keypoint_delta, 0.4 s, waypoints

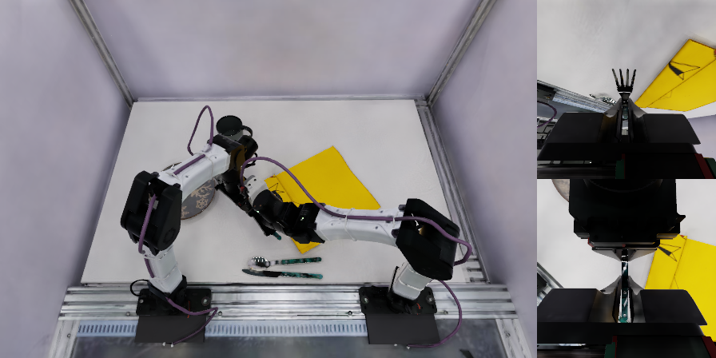R -42 868 380, -52 67 52, 70 -1 71, 12. L -78 877 416, 6 99 -8, 71 1 71, 13. Camera 956, -2 86 51, 100 2 0

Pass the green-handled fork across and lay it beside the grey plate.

R500501500488502488512502512 L500499500490500491508500509
